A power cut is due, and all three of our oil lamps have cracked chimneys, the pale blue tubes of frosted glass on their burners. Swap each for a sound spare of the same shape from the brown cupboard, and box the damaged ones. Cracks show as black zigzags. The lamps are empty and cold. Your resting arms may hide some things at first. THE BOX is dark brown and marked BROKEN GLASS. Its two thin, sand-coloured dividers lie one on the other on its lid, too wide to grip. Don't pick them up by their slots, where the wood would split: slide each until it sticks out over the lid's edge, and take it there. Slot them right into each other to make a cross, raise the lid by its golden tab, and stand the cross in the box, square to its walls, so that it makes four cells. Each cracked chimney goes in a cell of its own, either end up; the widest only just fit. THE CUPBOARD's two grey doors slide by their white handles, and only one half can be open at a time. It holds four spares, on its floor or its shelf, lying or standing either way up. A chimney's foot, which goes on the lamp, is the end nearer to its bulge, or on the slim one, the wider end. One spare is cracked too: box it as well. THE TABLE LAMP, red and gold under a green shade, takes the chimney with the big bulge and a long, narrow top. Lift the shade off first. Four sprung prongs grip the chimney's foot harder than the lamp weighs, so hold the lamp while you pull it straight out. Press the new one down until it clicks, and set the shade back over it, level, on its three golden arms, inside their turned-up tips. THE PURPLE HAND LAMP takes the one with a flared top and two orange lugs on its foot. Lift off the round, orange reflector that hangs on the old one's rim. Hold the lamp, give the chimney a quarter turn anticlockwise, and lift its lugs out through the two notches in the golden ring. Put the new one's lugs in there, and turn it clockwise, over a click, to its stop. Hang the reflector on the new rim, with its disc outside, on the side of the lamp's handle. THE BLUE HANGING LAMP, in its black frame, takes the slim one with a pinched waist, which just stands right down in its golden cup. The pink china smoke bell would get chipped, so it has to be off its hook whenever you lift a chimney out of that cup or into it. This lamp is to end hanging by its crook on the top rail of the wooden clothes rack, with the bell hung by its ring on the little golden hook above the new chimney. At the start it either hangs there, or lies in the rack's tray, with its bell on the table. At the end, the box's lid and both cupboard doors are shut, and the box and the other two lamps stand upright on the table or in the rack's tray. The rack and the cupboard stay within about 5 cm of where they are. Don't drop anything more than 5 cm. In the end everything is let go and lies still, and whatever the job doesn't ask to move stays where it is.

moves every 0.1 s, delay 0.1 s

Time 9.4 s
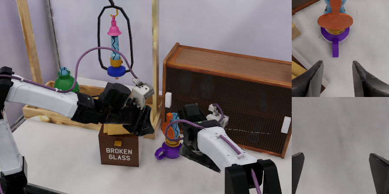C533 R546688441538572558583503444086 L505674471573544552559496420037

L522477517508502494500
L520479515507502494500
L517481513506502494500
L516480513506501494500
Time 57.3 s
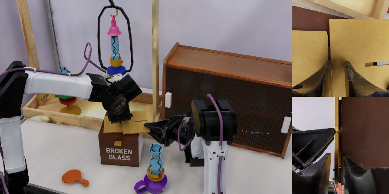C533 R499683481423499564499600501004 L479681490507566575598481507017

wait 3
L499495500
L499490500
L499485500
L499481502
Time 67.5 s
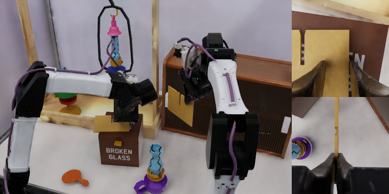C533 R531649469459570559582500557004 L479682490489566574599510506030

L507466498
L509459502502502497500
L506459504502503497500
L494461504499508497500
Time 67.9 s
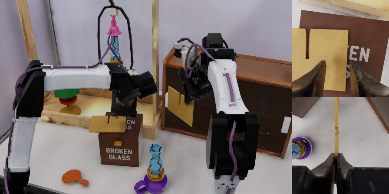C533 R531649469459570559582500557004 L478674489489569572599513503030

L485458505497513495500
L477452506497519493500
L474448506499524490500
L480451506502529489500
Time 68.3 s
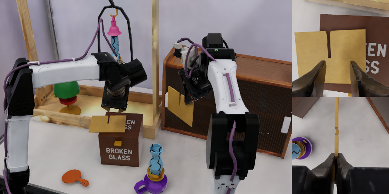C533 R531649469459570559582500557004 L468666490495574567599514491030

L487459508505531489500
L493468511508532490500
L498472514511533490500
L501474518515532490500
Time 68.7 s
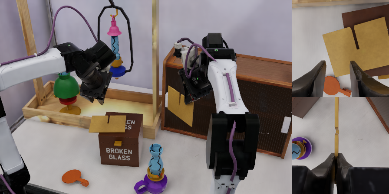C533 R531649469459570559582500557004 L456661491514576563594510467030

L504473520518532490500
L507474524521531490500
L509475527524531490500
L509478530526530491500
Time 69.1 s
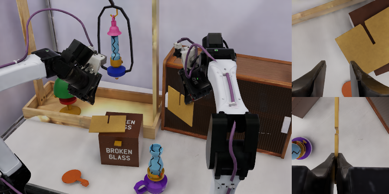C533 R531649469459570559582500557004 L450662494532572562583511445030

L509478532528530492500
L510477534530529493500
L511476535532529493500
L510477535533528493500
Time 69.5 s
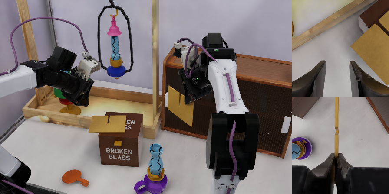C533 R531649469459570559582500557004 L446668500546564561568519429030

L509477534534528494500
L509477532536527495500
L509475530537527496500
L509475527538527496500
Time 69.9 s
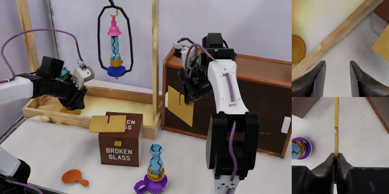C533 R531649469459570559582500557004 L441676506560554559550533420030

L508473525538527497500
L508474522539526497500
L509476519538526498500
L510480514538526499500
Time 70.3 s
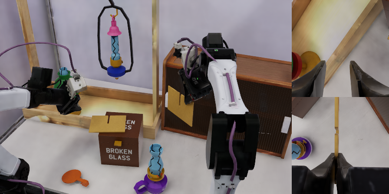C533 R531649469459570559582500557004 L439679509570543558536549420030

L510480511537525499500
L511478506538525499500
L511478503538525500500
L513477499538525500500
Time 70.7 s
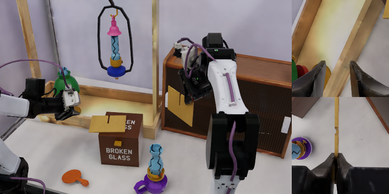C533 R531649469459570559582500557004 L438684508581531550519567428030

L513478495538524500500
L515479491538524499500
L515480488537524499500
L516479485537524499500
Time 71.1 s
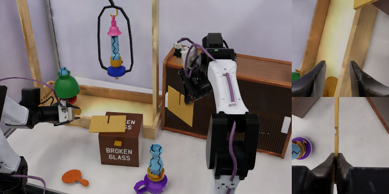C533 R531649469459570559582500557004 L439687504589522540506581442030

L516478482537523499500
L517479477537523498500
L517481474536523498500
L517480474534522498500
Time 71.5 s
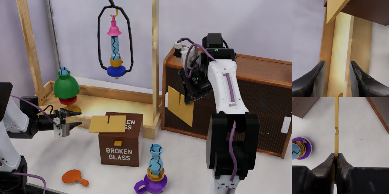C533 R531649469459570559582500557004 L442689496595514526497592461030

L516479477532519497500
L514479481528517497500
L512482485523514497500
L511481488521512498500
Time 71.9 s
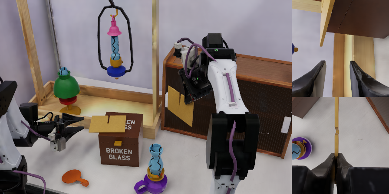C533 R531649469459570559582500557004 L444688490598508516495598479030

L510482489518510498500
L509486489516509498500
L509487489514509498500
L509488489513509498500
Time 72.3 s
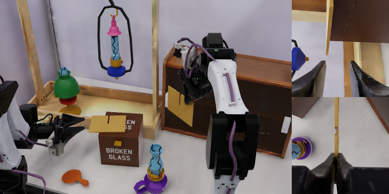C533 R531649469459570559582500557004 L445687487599507513495599487030

L510488490513509498500
L509489492512508498500
L508489495510507499500
L507488497509506499500
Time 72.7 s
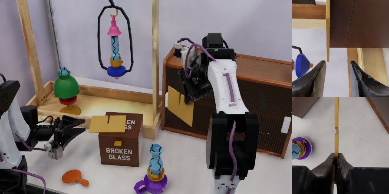C533 R531649469459570559582500557004 L446687485599505509495600492030

L506488498508505499500
L506488499506504499500
L506489500505504499500
L505489501505504499500
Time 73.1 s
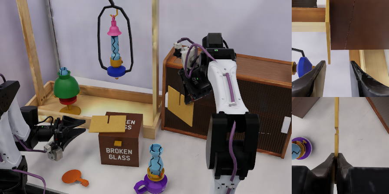C533 R531649469459570559582500557004 L447686484600505506495600495030

L503490502505502499500
L501493503504501499500
L501497501
hold
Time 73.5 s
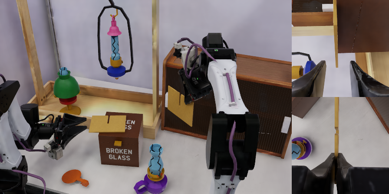C533 R531649469459570559582500557004 L447684484600504505496600501030

hold
L500503501497499500500
L499503501
L499502501
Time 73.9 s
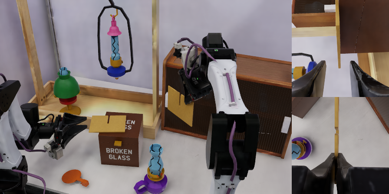C533 R531649469459570559582500557004 L447684484600504505496600500030

L499502500
hold
hold
hold
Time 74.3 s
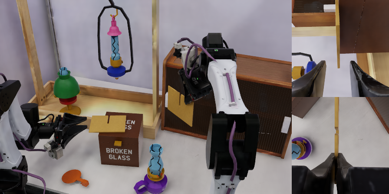C533 R531649469459570559582500557004 L447684484600504505496600499030

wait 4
L504502502500500500500
L508502503
L513501504500502500500
L515498504
L516495506503501500500
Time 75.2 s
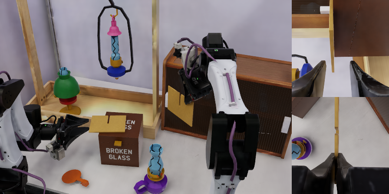C533 R531649469459570559582500557004 L450686484600504503496600496030

L517494508504500499500
L517493508504499499500
L516493508503499499500
L511491508504498499500
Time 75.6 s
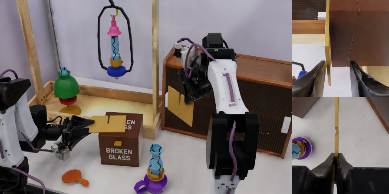C533 R531649469459570559582500557004 L455687484600505501495600495030

L506491509505498499500
L502493508504498499500
L502493507504499499500
L502493506503500499500
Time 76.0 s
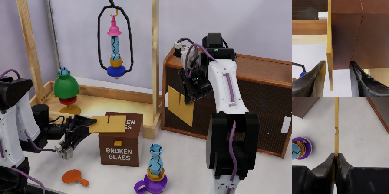C533 R531649469459570559582500557004 L456686484600505503495600496030

L502494506503500499500
L502495505503500499470
L501497502502500499470
L501498500501500500482
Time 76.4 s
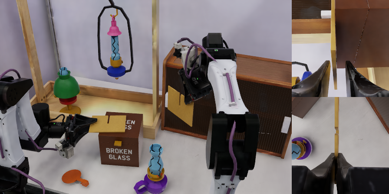C533 R531649469459570559582500557004 L456684486600503503497600500004

L500502499
L500502499
L500502498
L500502498
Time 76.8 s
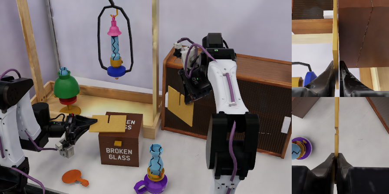C533 R531649469459570559582500557004 L457684486600503503497600500004

L500502499
L500497499
L500491499
L500484500
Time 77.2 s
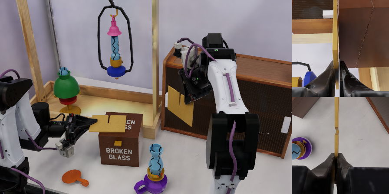C533 R531649469459570559582500557004 L456684486600504503496600499004

L500478500
L501474503
L502474504
L510475512496497499497
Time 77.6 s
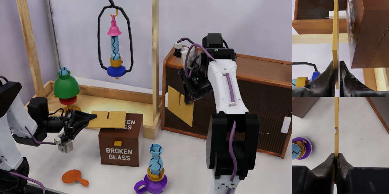C533 R531649469459570559582500557004 L457676486600504503496600499004

L518476518492495499497
L530472527486492498497
L537467533481488497497
L540462533477486494497
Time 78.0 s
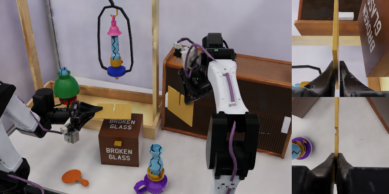C533 R531649469459570559582500557004 L468667491600504505497599488004

L540460531474484493497
L537461525472484492497
L536461522471484491497
L532461516471484490497
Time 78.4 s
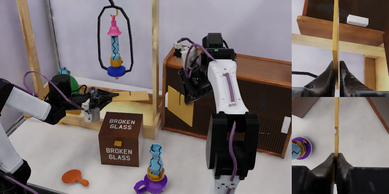C533 R531649469459570559582500557004 L480658495599502513503595468004

L530461513471485489497
L527462509472485488497
L526460506472485487497
L524461502473485486497
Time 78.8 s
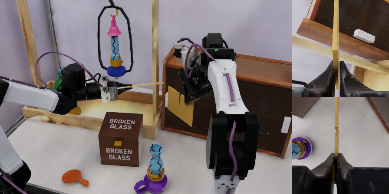C533 R531649469459570559582500557004 L491648495597501524513582445004

L523461500473486486497
L520463498473486485497
L519463496473486485497
L518466494473486484497
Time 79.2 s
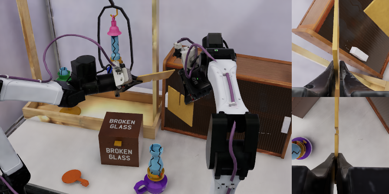C533 R531649469459570559582500557004 L500639490594500534527562426004

L519469492473486484497
L518472492473486483497
L519475491473486483497
L519477489474486483497
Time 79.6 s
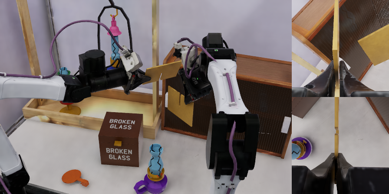C533 R531649469459570559582500557004 L506634485591501542538542418004

L518478489475487482497
L513481494482489484497
L511483497484490485497
L510483499487491486497
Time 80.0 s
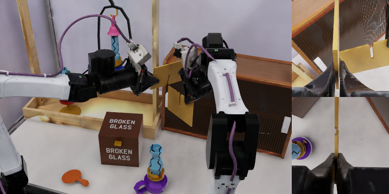C533 R531649469459570559582500557004 L510633479587504550548522415004

L512481497488493486497
L511480496491494486497
L510480498493495487497
L509481499494496488497
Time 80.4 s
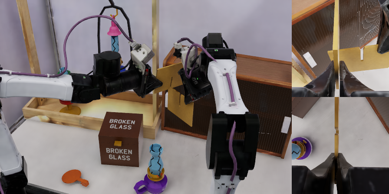C533 R531649469459570559582500557004 L513634477584506554553511416004

L510480499495496488497
L510480498495496488497
L511481497495497488497
L509481499496497489497
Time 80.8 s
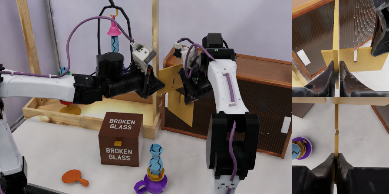C533 R531649469459570559582500557004 L514634475583507556555504417004

L507481503498498490497
L505481504499498490497
L505481504500499491497
L505481504500499491497
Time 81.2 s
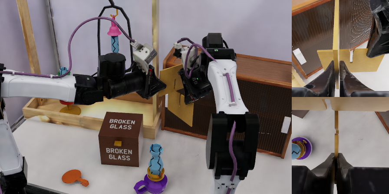C533 R531649469459570559582500557004 L515634475582507556556502417004

L505481504501499491497
L505481504501499492497
L503482504501499492497
L502484503501499493497
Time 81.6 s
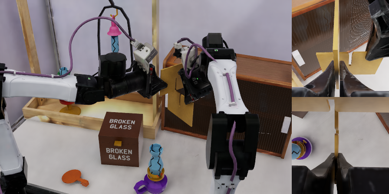C533 R531649469459570559582500557004 L516632475582504556557500418004

L500488502501499495497
L500494501
L499498501
L499500501
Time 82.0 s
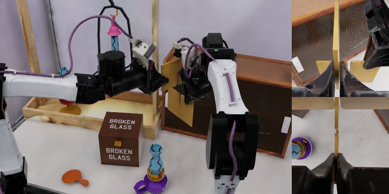C533 R531649469459570559582500557004 L516629475582500557557498418004

hold
L500502499
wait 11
L502503496499500502497
L505504492499500503497
L505504492499500503497
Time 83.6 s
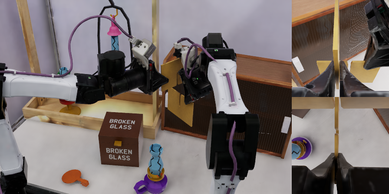C533 R531649469459570559582500557004 L516629475582501558558498418004

L507505490499501503497
L507508491498501503497
L508509492498501504497
L507508492498501503497
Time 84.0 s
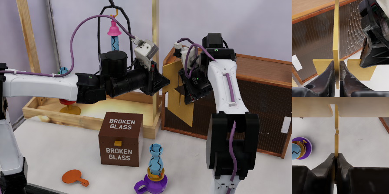C533 R531649469459570559582500557004 L518630473582504557557499418004

L506509493
L504510494
L504509495
L504509496
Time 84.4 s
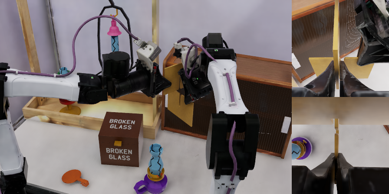C533 R531649469459570559582500557004 L518631472582505557557500418004

L503509496
L503508496
L503508496
L503508496
L503507496
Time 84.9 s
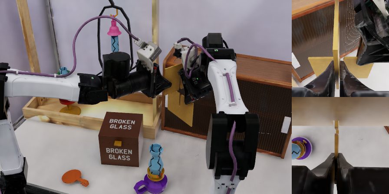C533 R531649469459570559582500557004 L519631472582505557557500418004

L502507498
L501505499
L500503500
hold
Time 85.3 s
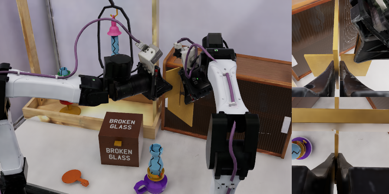C533 R531649469459570559582500557004 L519633471582506556557499418004

hold
hold
hold
hold
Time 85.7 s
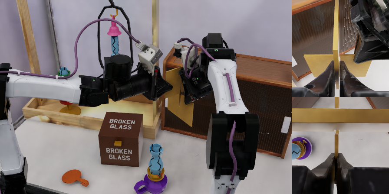C533 R531649469459570559582500557004 L519633471582506556557499418004

hold
L500503500
L500505500
L500508500
L500509499
L500507500
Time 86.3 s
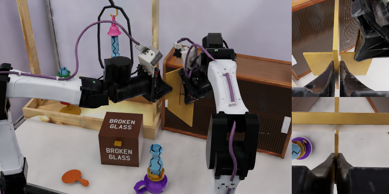C533 R531649469459570559582500557004 L519636471582506556557499418004

L500506500
L500505500
L501505500
L501506500
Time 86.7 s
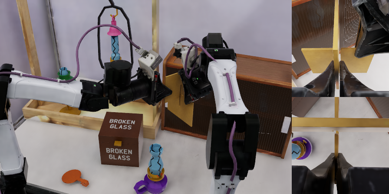C533 R531649469459570559582500557004 L519638471582506556557499418004

L501508500
L501508500
L501509500
L501509500
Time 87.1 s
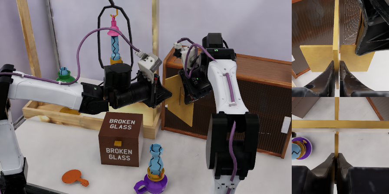C533 R531649469459570559582500557004 L519641471582506556557499418004

L501507500
L501508500
L501508500
L500508500
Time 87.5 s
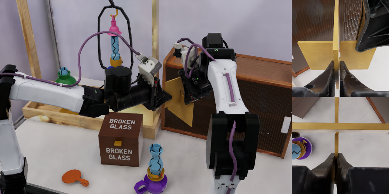C533 R531649469459570559582500557004 L519643471582506556557499418004

L500508500
L501508500
L501508500
L501509501
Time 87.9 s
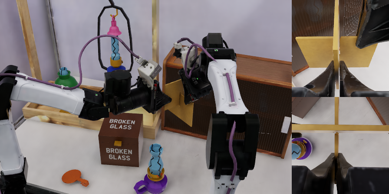C533 R531649469458570559582500558004 L519645471582506556557499418004

L501509501
L501508500
L501508500
L500508500
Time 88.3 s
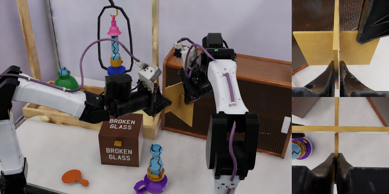C533 R531649469458569559582500558004 L519648471582506557557499418004

L500508500
L500510500
L501513500
L501514500
